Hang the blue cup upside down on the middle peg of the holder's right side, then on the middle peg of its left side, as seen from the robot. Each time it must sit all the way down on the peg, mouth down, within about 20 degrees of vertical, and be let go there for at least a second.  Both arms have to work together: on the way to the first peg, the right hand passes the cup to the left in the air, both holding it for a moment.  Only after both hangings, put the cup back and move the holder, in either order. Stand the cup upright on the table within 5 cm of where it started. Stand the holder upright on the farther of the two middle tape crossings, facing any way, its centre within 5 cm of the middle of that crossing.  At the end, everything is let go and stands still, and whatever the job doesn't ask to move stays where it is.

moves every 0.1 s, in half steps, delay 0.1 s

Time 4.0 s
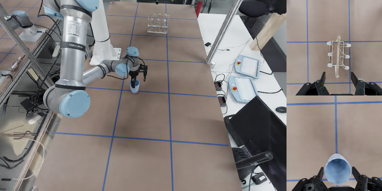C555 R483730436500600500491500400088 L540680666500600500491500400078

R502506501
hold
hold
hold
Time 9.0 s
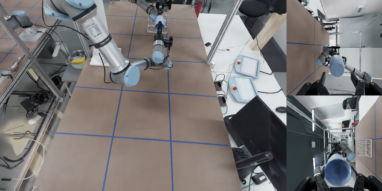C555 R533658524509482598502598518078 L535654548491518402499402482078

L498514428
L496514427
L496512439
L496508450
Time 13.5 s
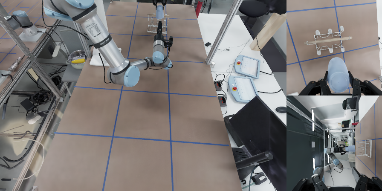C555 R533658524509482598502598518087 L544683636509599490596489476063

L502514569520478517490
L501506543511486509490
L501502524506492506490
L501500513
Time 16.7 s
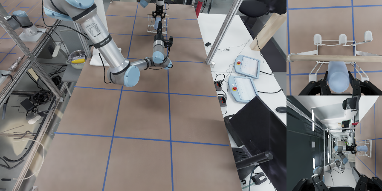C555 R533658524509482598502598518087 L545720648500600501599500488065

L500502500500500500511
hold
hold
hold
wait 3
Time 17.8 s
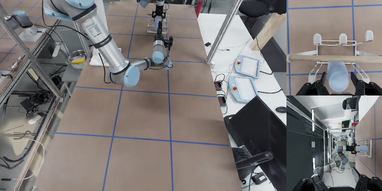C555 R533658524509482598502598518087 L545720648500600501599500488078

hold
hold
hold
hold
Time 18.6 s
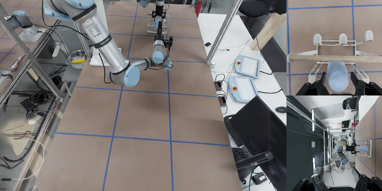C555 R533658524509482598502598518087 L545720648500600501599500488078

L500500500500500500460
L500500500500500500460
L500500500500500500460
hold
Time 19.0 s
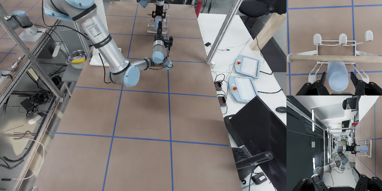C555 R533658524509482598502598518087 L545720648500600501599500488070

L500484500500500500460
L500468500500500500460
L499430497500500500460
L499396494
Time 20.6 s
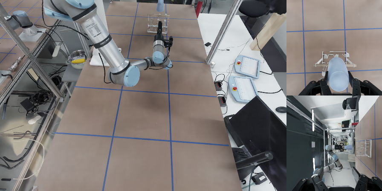C555 R533658524509482598502598518087 L549680669501600501599499488062

L509534550
L506526528
L503516514
L503508507
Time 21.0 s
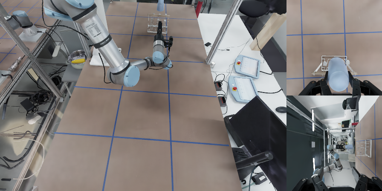C555 R533658524509482598502598518087 L551683677501600501599499488062

L501504503
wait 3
L500512500
L500524500
L500554500
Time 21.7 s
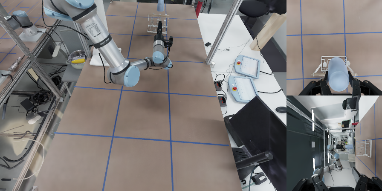C555 R533658524509482598502598518087 L551684677501600501599499488062

L500580500
L499600497
L499614494
L497620489
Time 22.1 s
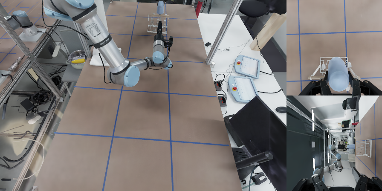C555 R533658524509482598502598518087 L551693677501600501599499488062

L497624486
L496618483
L496612483
L497590486
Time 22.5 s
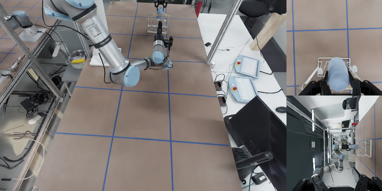C555 R533658524509482598502598518087 L551707676501600501599499488062

L498572492
L499552494
L499540497
L499526497
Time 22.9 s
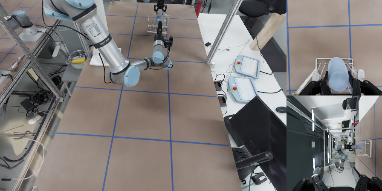C555 R533658524509482598502598518087 L551716675501600501599499488062

L499516497
L499508497498502499517
L499504497498502499517
L500502500498500499517
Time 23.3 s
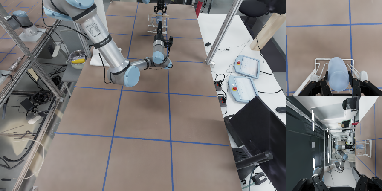C555 R533658524509482598502598518087 L551719675501600501599499488062

L500500500500500500517
L500500500499500502512
hold
hold
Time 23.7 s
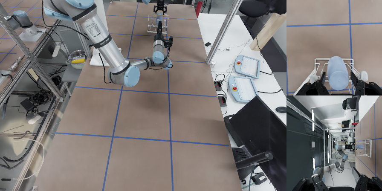C555 R533658524509482598502598518087 L551719675501600500599499488078

hold
hold
hold
hold
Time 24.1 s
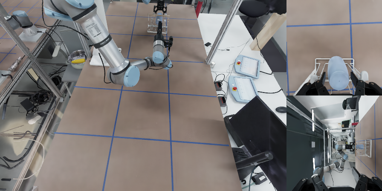C555 R533658524509482598502598518087 L551719675500600500599500488078

hold
hold
hold
hold
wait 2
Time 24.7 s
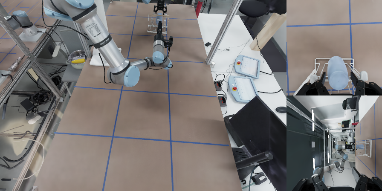C555 R533658524509482598502598518087 L551719675501600500599499488078

hold
hold
hold
hold
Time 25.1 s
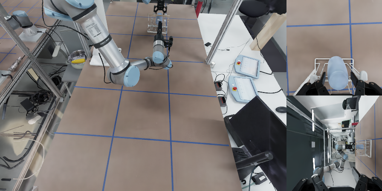C555 R533658524509482598502598518087 L551719675501600500599499488078

hold
hold
hold
hold
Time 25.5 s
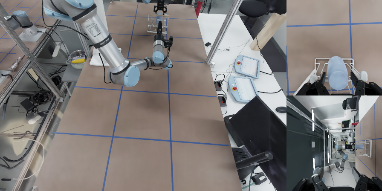C555 R533658524509482598502598518087 L551719675501600500599499488078

hold
hold
L500500500500500500460
L500500500500500500460
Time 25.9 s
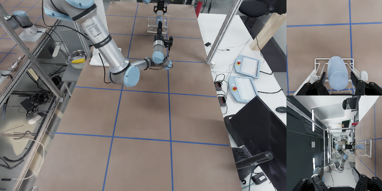C555 R533658524509482598502598518087 L551719675501600500599499488078

L500498500500500500460
hold
L500484500500500500460
L500470500500500500460
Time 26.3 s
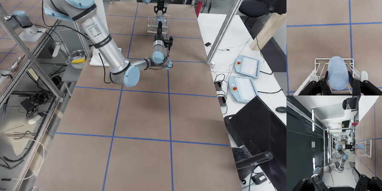C555 R533658524509482598502598518087 L551719675501600500599499488061

L500434507500500500460
L503402514501500498460
L503370518
L503346518
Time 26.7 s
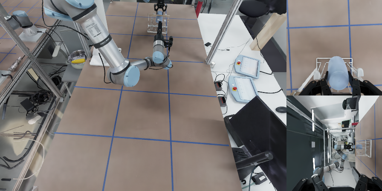C555 R533658524509482598502598518087 L551713675501600500599499488061

L503324514
L502308508
L499312483495504497490
L496322462490510494490
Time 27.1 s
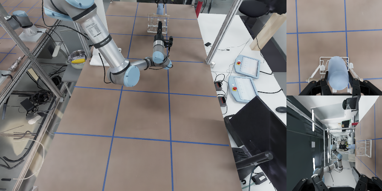C555 R533658524509482598502598518087 L551693677501600501599499488061

L490356414479522485490
L487388374470532476490
L481418330457544466490
L478440298449554461490
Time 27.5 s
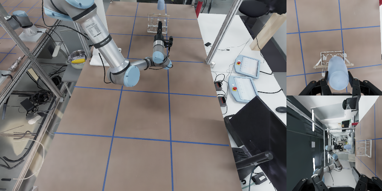C555 R533658524509482598502598518087 L550675668506600493598493480061

L472454277442560457490
L467460265437566454490
L465462261434570452490
L464464263432572450490
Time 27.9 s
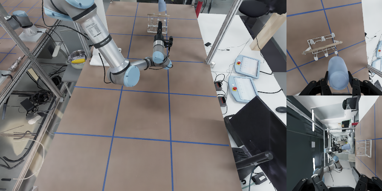C555 R533658524509482598502598518087 L548668642519593468587469462061

L461466264432572450490
L463464265431572448490
L461464264430572449490
L461464264430572449490
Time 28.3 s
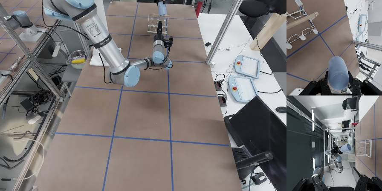C555 R533658524509482598502598518087 L545665613522575438564440452061

L461464264430572449490
L462464262430572449490
L461464264434570452490
L461464264435568453490
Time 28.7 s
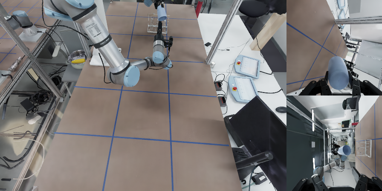C555 R533658524509482598502598518087 L541661585513549414534416457061

L465466285442560457490
L467470303449552461490
L474476345460540470490
L480482381471530479490
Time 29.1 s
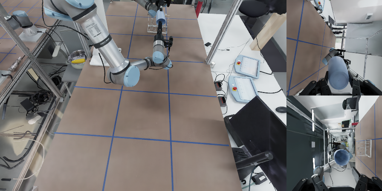C555 R533658524509482598502598518087 L537657558496526403508404474061

L487488423481520486490
L493492455488512493490
L496496476493506496490
L497498489
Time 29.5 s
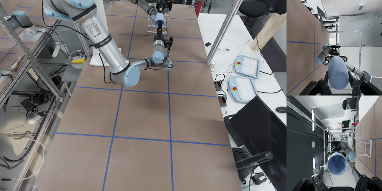C555 R533658524509482598502598518087 L535655547488517402499401483061

L499498494
L499498497
hold
hold
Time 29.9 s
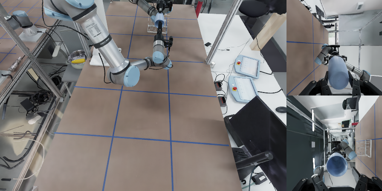C555 R533658524509482598502598518087 L535655546487516402499401484061

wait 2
R497496508497500501500
R497492517496502502500
R497488531
R497488543494504501500
R498490548
R500490549
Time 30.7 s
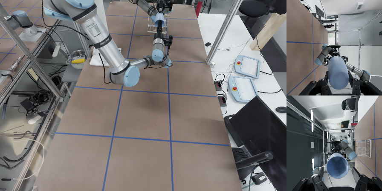C555 R533657528510484598501599515087 L535655546487516402499401484061

R500490545
R501492536
R500494526
R499496516
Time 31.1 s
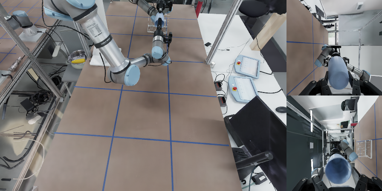C555 R533656532511485598501599515087 L535655546487516402499401484061

R498500511500500500460
R499500506500500500460
R500502504500500500460
hold
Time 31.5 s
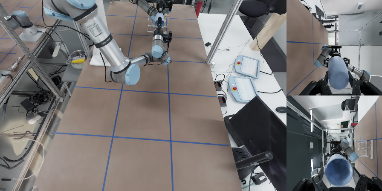C555 R533656534511485598501599515083 L535655546487516402499401484061

R499504497500500500460
R499504497500500500460
R500502496500500500460
R500502496
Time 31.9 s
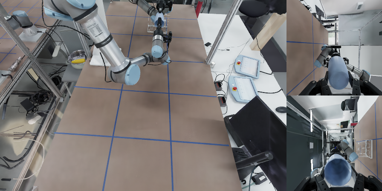C555 R533656534511485598501599515078 L534655546487516402499401484061

R500502496
R500502496
R500502496
R500502496
R500502496
R500502496
R500502496
R500502496 L503502499500500500518
R500502496 L503502499500500500518
R500502496 L504500512500500500518
R500502496 L506496525500500500518
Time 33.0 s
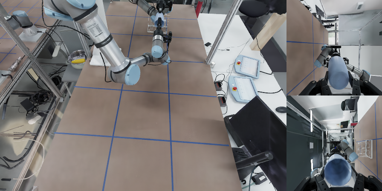C555 R533657534511485598501599515078 L534655546487516402499401484063

R499504483 L510492563503500499513
R497506467 L516490599
R490514444496500500490 L518506641519500496460
R484520427493500500490 L520526673534500495460
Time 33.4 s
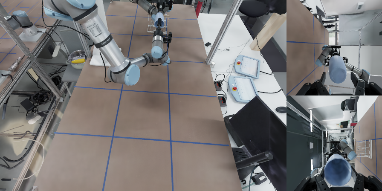C555 R533657532511486598501599514078 L535654553487517402499401483079

R467544402475500503490 L519550693552500492460
R451566382457500504490 L517570706566500492490
R432594359435500506490 L518582714575500490476
R416612339420500507490 L517588718582500490491
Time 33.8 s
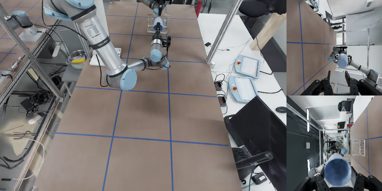C555 R529662522511495599500600505078 L538660574487535407496406465043

R406624326408500508490 L516590720585500489500
R401632315400498509490 L515590717585500489500
R420600356422498508490 L508568668565502494500
R420600353419498509490 L507568667565502494500
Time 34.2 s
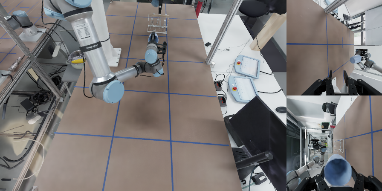C555 R519677502511531594497595469078 L540671600491565425491424435038

R441568395444498507490 L503550627550502496500
R433580380434500508490 L507558644555502494500
R425594364425500507490 L509566663564502493500
R414612340410500508490 L513578687572500491500
